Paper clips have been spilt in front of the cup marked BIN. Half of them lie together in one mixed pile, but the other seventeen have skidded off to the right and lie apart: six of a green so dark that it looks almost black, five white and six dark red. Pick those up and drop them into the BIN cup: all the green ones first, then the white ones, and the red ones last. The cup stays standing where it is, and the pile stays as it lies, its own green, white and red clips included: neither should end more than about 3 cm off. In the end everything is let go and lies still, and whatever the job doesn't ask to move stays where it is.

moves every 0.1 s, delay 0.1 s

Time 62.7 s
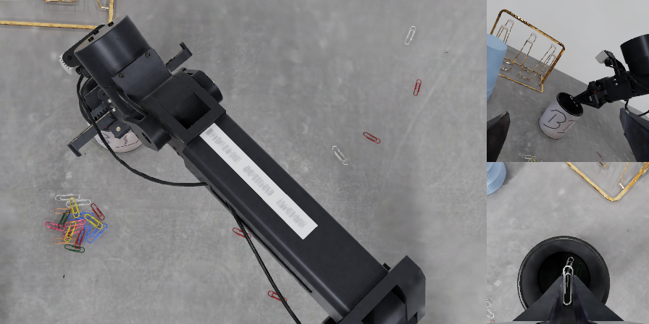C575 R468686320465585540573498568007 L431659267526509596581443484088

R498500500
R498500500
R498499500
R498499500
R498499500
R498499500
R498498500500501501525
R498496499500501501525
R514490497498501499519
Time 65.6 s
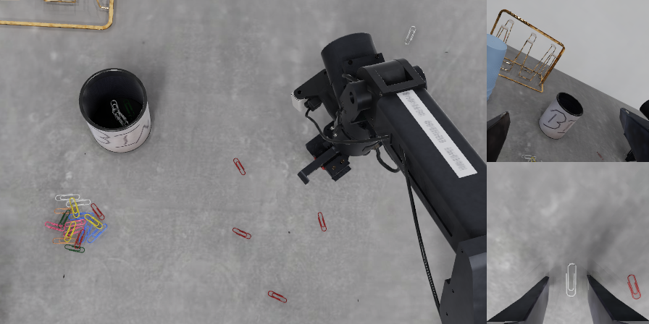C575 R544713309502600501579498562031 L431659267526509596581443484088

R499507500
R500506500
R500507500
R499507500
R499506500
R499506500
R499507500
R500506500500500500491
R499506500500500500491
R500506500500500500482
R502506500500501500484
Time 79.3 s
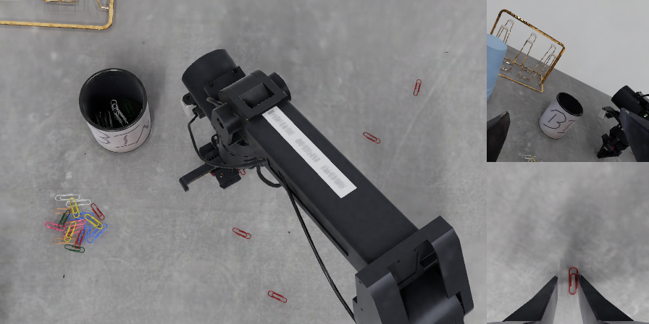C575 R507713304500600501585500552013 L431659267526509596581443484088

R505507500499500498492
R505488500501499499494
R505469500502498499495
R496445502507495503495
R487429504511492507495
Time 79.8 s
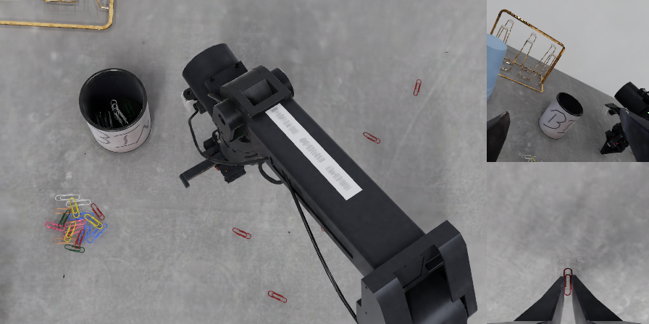C575 R508707306500600504585498553006 L431659267526509596581443484088

R471432507514488511495
R461440510515487512495
R448457514514486513495
R439469517514486514495
R436495519512487513495
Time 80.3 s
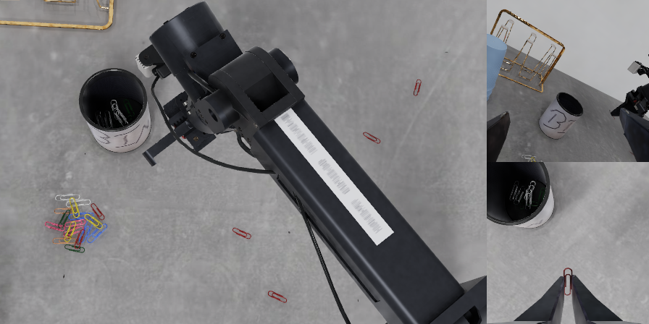C575 R491679313480594527576497565006 L431659267526509596581443484088

R436512519511488513495
R453519515508491511495
R469516510506493508495
R482508506504496505495
R487506505502497503495
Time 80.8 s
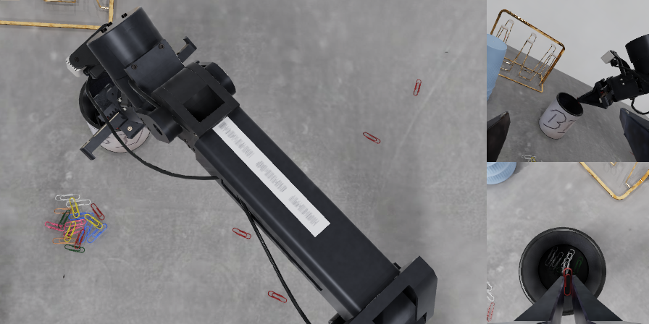C575 R470685319462585536567498574006 L431659267526509596581443484088

R492504500
R495501498
R496499498
R497498498
R496498498
R496499498
R497499498
R497499498
R497499498
R497499498
R497499498
R497500497
R497500497
R497498497499499501525
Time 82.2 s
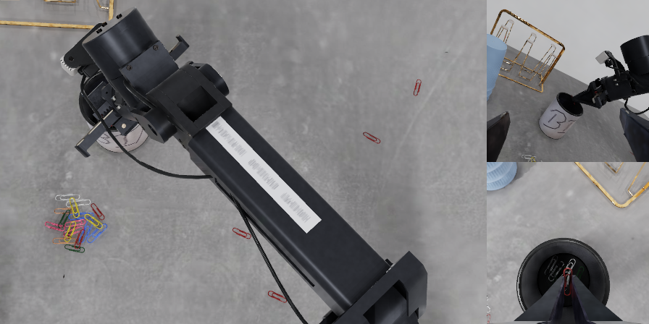C575 R468686321461585537566497575006 L431659267526509596581443484088

R497496498499499501525
R509487486497497499518
R522481474495495496500
R538476460492492492500
R546477454491491490500
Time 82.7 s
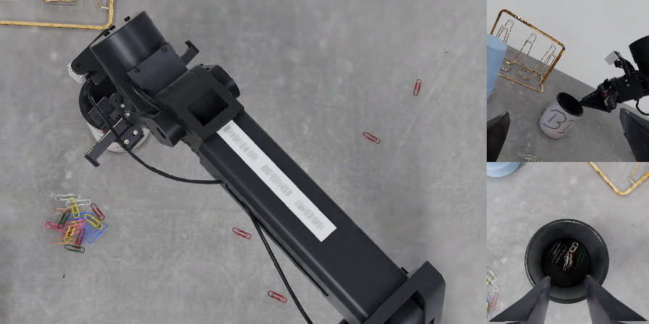C575 R473682315464587533564498577029 L431659267526509596581443484088

R552495447488489486500
R553508445488488484500
R551525448488487483500
R548534452489488484500
R540548461490489485500
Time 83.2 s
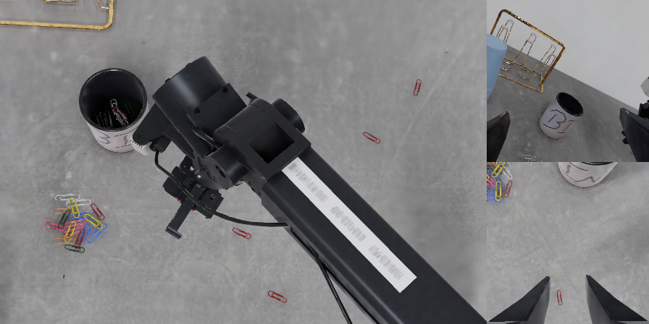C575 R497684292483598513551498586029 L431659267526509596581443484088

R532555468492489486500
R519553482495491490500
R509546490497493493500
R501535497499496498500
R499526498
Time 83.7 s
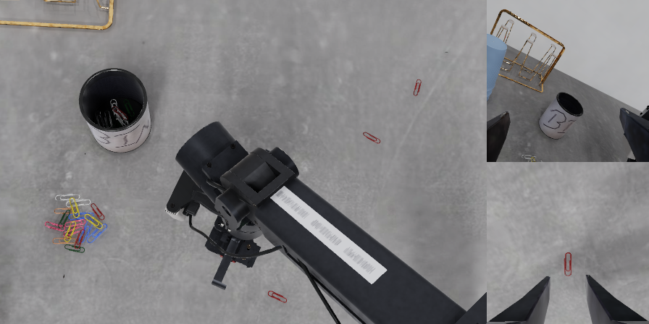C575 R509708281502600501540498592029 L431659267526509596581443484088

R498517499
R499514498
R499507498
R499506498
R499506498
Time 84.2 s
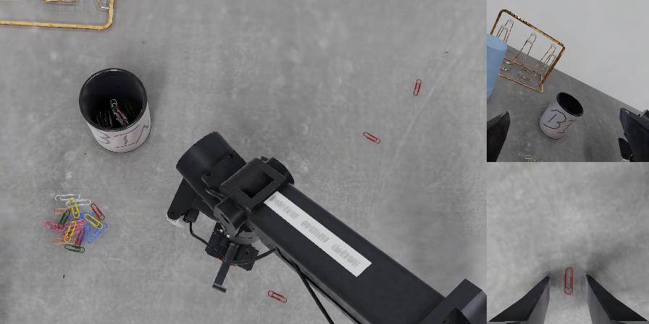C575 R509713281501600502539498592029 L431659267526509596581443484088

R499506498
R499506498
R499506498
R499506498
R499506498
R499506498499500500491
R499506498499500500491
R499506499499500500483
R500505500500500500485
R501505501500500500488
R503505501500500500492
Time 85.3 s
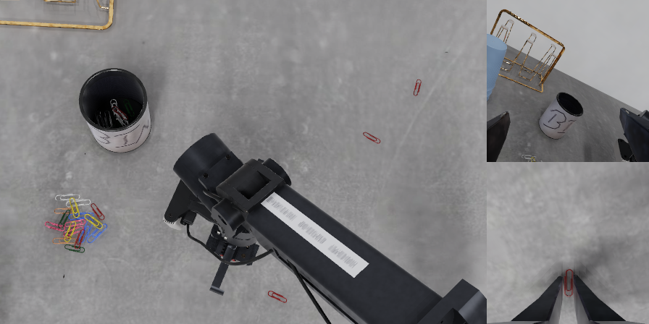C575 R508713280500600500538500593009 L431659267526509596581443484088

R503487502501501500494
R502470502502502501495
R495447506503506506495
R487434508503508511495
R477437516504511514495
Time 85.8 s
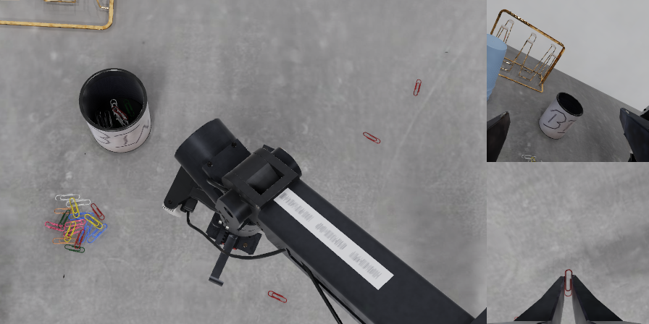C575 R507701284496600506542496591006 L431659267526509596581443484088

R470445522504512515495
R461458530505513515495
R456468535506514515495
R452483539507513515495
R449492541509513515495
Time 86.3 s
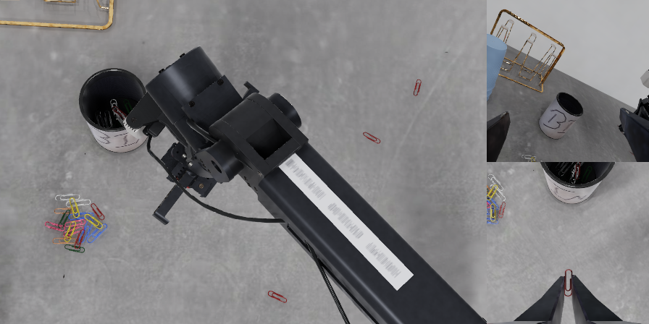C575 R490679300476595522560496580006 L431659267526509596581443484088

R450507542509512513495
R452516542509511512495
R465518530506508508495
R477514520505505506495
R486506511503503504495
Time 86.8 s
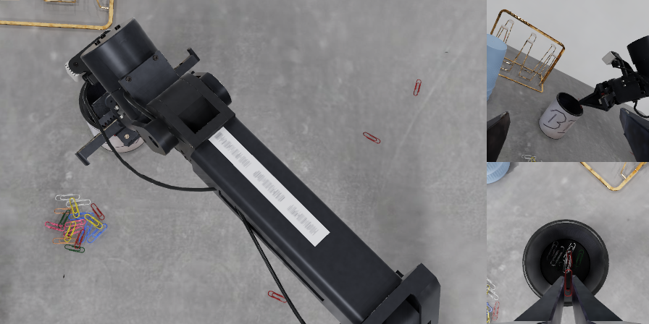C575 R470685317467586538572498569006 L431659267526509596581443484088

R490503508502501503495
R495502503
R497500501
R497499500
R498499500
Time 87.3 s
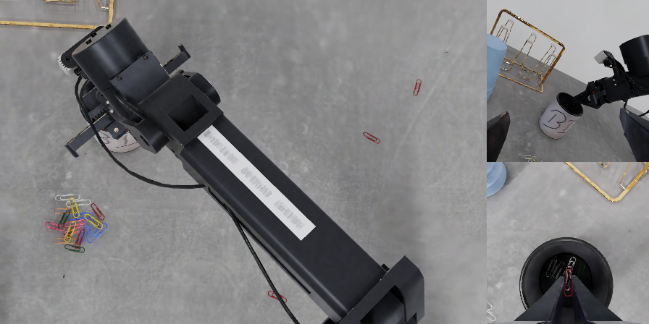C575 R468686320465584541574498567006 L431659267526509596581443484088

hold
hold
hold
hold
R499499499499499500525
R499497499499499500525
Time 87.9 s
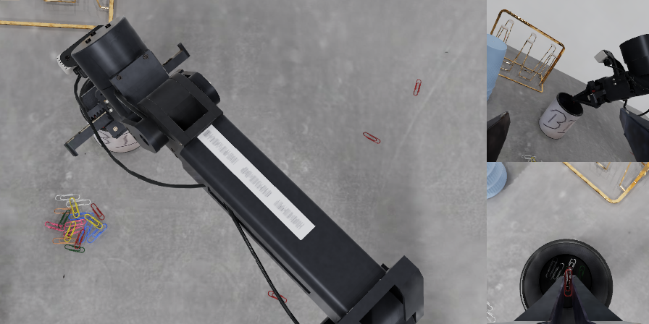C575 R467686320465584541574498567009 L431659267526509596581443484088

R516490490498502498519
R532484482496504497500
R551477475494508495500
R562476472492510494500
R569487468489512491500
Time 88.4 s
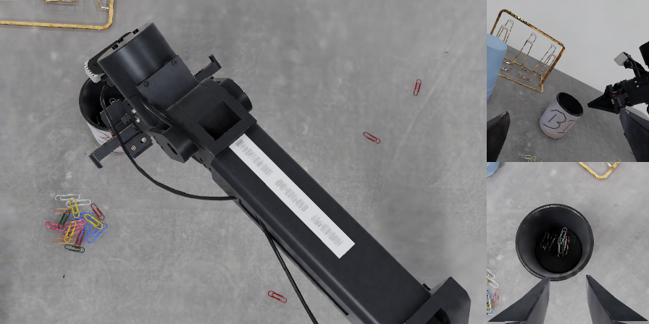C575 R480680313471588537577498563030 L431659267526509596581443484088

R570496466487513491500
R570508465485514491500
R569514464485515491500
R566524465485514492500
R563530466485514493500
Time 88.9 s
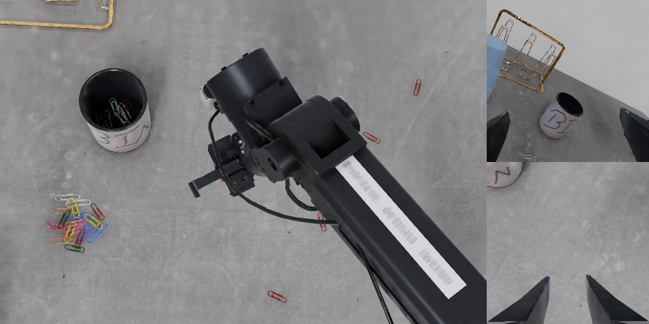C575 R512682298491597522589498545030 L431659267526509596581443484088

R555541470486513495500
R548549473487512496500
R530550482491509498500
R517547490494506499500
R505537497497503501500
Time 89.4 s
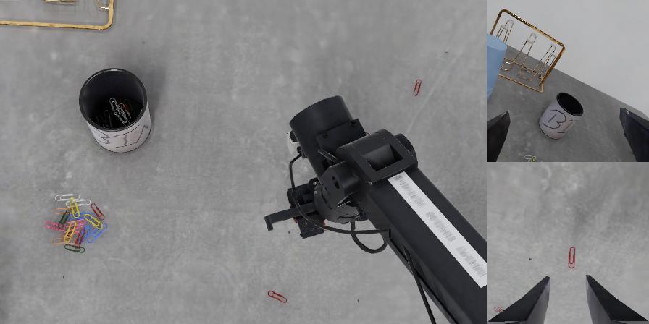C575 R535703286503600502596497529030 L431659267526509596581443484088

R501529499
R499519501
R499515499
R500507499
R499506499
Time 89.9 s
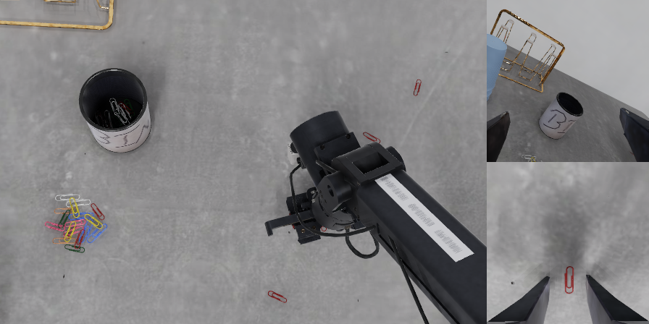C575 R536713286502600500596498527030 L431659267526509596581443484088

R499506499
R499506499
R499506499
R499506499
R499506499
R499506499
R499506499500500500491
R499505499500500500491
R500505499500500500483
R502505500500501499485
R503505499500501499488
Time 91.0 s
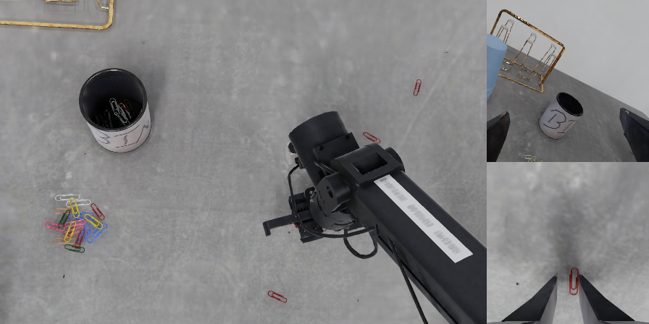C575 R535713286500600500596500527013 L431659267526509596581443484088

R504505498500500498492
R504486498500499498494
R504467498501498499495
R493445503505495500495
R481436508508492502495
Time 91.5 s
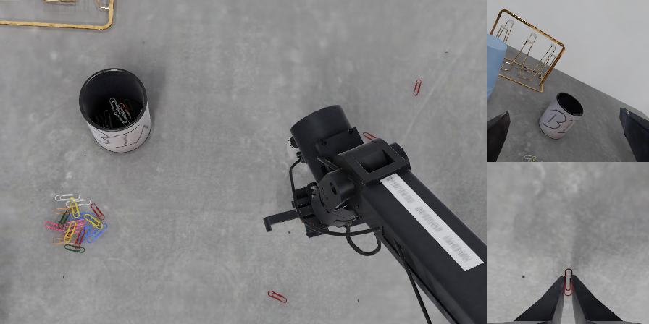C575 R535706287500600503596499527006 L431659267526509596581443484088

R465442513510489503495
R457450517510488503495
R448462522511488504495
R445470525512487504495
R442480527512487505495
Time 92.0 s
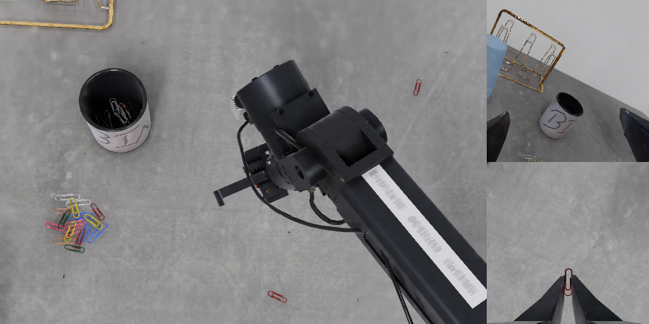C575 R514682297490597521590500543006 L431659267526509596581443484088

R439485529513487506495
R437495531513487507495
R436501532512487508495
R439511532511489508495
R440516530510490507495
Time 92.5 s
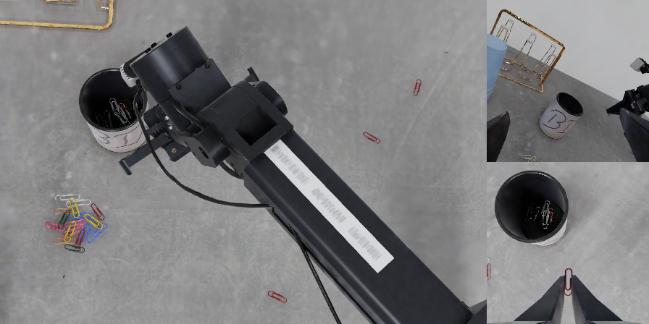C575 R487678310476591535581499559006 L431659267526509596581443484088

R455515521507492506495
R470513513504494504495
R483506508503497503495
R488504507
R493501503
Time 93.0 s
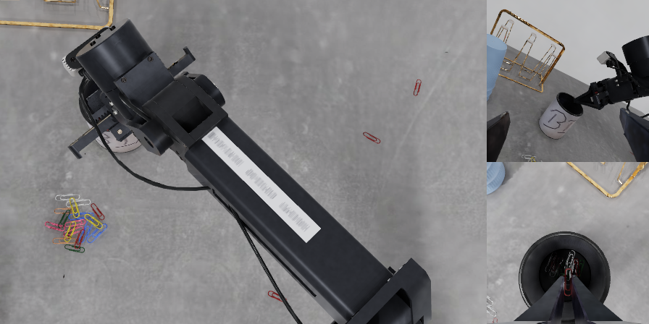C575 R469686320466585541575499566006 L431659267526509596581443484088

R496500501
hold
hold
hold
hold
R500498499500499500525
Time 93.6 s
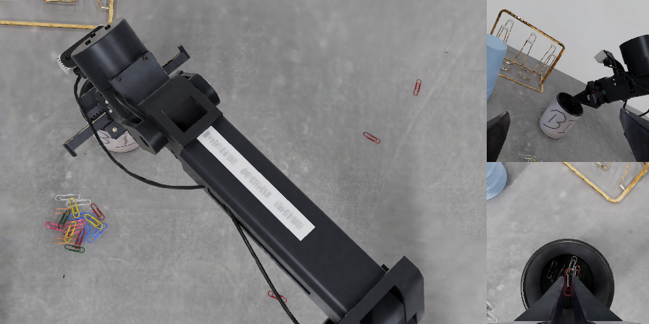C575 R467686320465584541575499567006 L431659267526509596581443484088

R500497499500499500525
R510491488498498498518
R521485476496497497500
R533479462494494495500
R540476454494493494500
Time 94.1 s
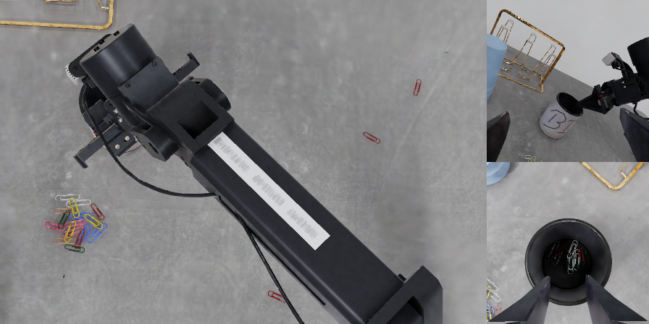C575 R472683314467587537573498569029 L431659267526509596581443484088

R545484449492491492500
R546491448491490491500
R546501447490489489500
R547507446490489488500
R546515446490489488500
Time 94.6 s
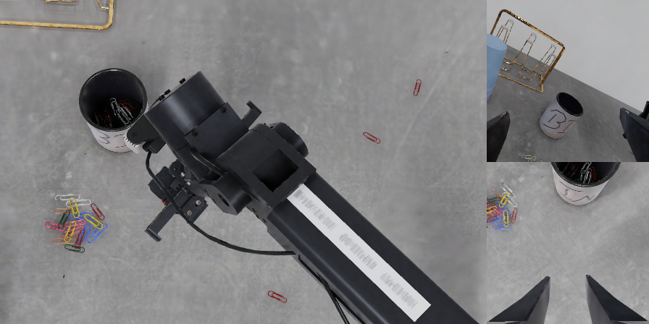C575 R493678291476594522562498578029 L431659267526509596581443484088

R545519447491489488500
R543526450492489489500
R541532453493489489500
R536541461495490490500
R530547468496491491500
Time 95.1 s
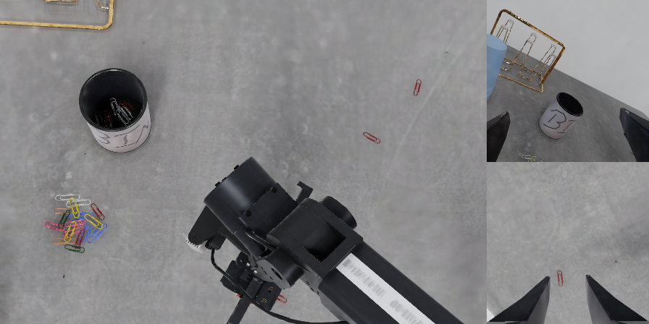C575 R514691267492600505548500588029 L431659267526509596581443484088

R518545481498493493500
R509541490499495496500
R502531498
R501524500
R500516501
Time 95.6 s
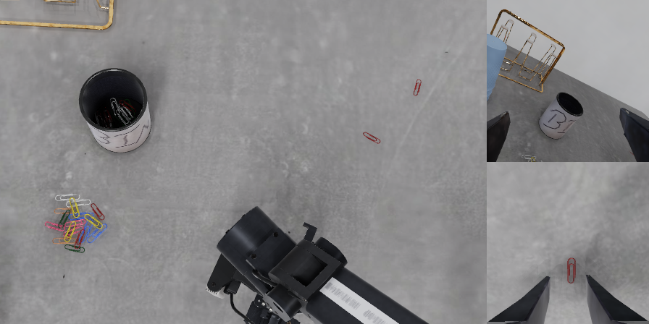C575 R521711260501600500541499591029 L431659267526509596581443484088

R501513500
R501506500
R500505500
R500505500
R500505500
R500505500
R500505500
R500505500
R500505500
R500505500500501500491
R500504500500501500491
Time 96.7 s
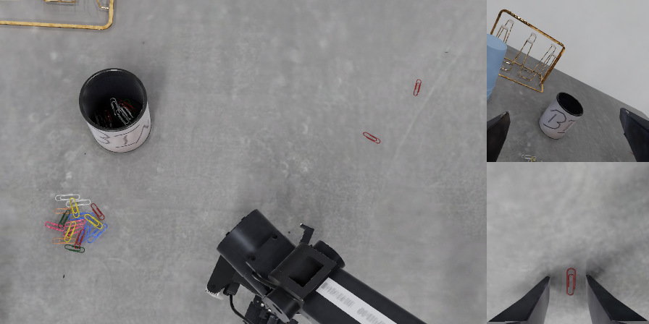C575 R521713260500600501540499592028 L431659267526509596581443484088

R501504500500500500483
R502504499500500499485
R503504499500500499488
R504504499500500498492
R504485500501501499494
